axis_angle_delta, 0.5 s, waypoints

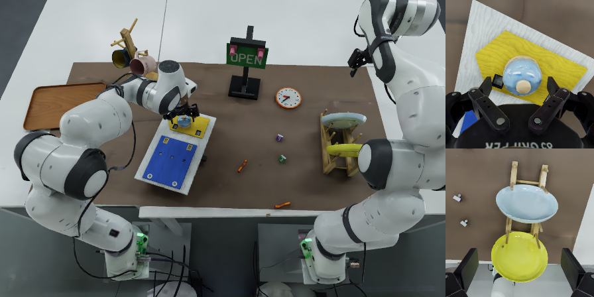R 513 -494 370, -16 1 -99, 3 -100 -1, 88. L 476 187 107, 0 0 -100, 13 -99 0, 88. Camera -168 -4 1145, 44 1 -90, 2 -100 0

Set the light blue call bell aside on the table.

left position: 0.6 -0.2 -0.8; gripper: 4.8
